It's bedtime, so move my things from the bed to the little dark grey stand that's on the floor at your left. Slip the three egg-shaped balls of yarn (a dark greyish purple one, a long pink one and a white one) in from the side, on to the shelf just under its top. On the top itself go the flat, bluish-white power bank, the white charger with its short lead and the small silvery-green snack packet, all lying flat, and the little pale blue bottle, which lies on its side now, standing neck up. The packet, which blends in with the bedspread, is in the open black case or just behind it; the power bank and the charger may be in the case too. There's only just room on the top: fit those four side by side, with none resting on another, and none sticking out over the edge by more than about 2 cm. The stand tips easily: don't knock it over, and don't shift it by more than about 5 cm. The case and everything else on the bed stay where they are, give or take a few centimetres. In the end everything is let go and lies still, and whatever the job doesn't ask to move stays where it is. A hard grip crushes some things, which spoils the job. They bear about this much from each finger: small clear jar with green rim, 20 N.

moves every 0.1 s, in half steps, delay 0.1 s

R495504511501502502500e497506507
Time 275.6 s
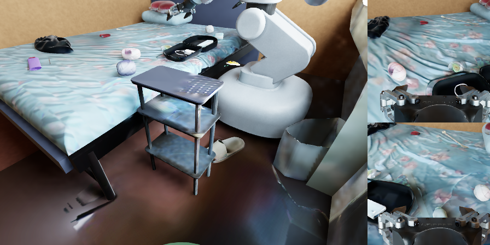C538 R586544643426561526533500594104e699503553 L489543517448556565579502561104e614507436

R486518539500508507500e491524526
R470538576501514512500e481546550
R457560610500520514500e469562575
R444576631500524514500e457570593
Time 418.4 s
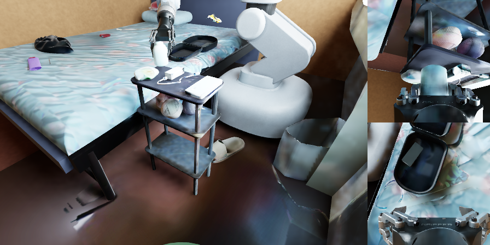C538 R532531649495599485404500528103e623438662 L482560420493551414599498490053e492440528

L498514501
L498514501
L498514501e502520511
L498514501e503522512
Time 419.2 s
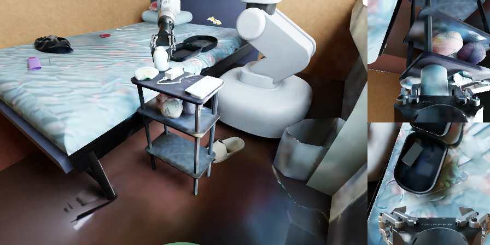C538 R532531649495599485404500528103e623438662 L482564420493551414599498490053e492446530

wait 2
L498506501
L498510501
L498508501500500500518
L501504502500500500518
L501502502500500500514
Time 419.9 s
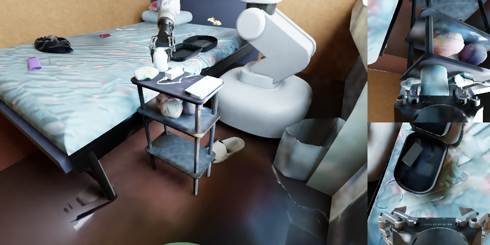C538 R532531649495599485404500528103e623438662 L481565420492551414599498490060e492447530

L503502501500500500505
hold
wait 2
L502484513
L503468525
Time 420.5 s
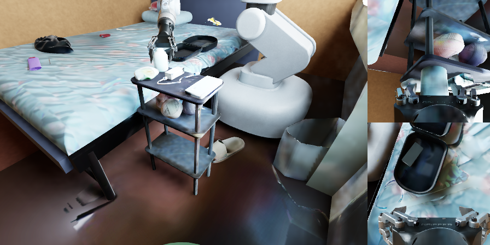C538 R532531649495599485404500528103e623438662 L481565420492551414599498490069e492445530

L501436543500500500534
L503412551500500500534
L499392534500500500525
L501386512500500500508
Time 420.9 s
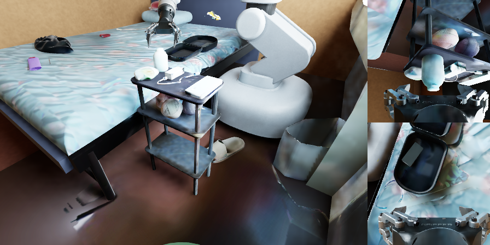C538 R532531649495599485404500528103e623438662 L482552429493551414599497490099e497433535

L502406499e530406484
L502432499e523426477
L504470499
L502490499
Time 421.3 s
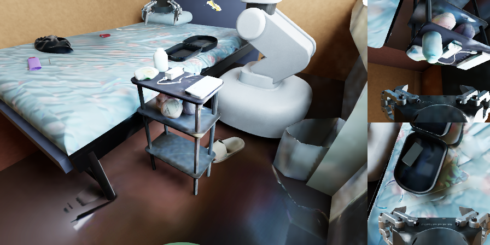C538 R532531649495599485404500528103e623438662 L482536429493551414599497490103e503417534

hold
hold
hold
hold
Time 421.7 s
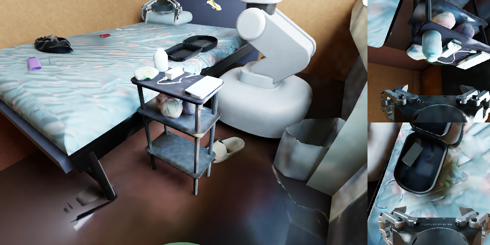C538 R532531649495599485404500528103e623438662 L482536429493551414599497490103e504416534

hold
hold
hold
hold
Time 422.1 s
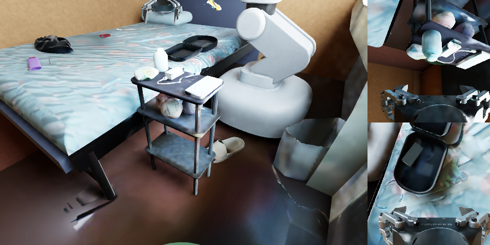C538 R532531649495599485404500528103e623438662 L482536429493551414599497490103e504416534

hold
hold
hold
hold
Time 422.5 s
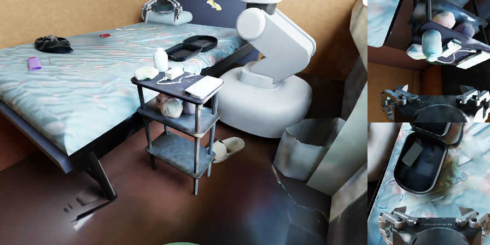C538 R532531649495599485404500528103e623438662 L482536429493551414599497490103e504416534

done
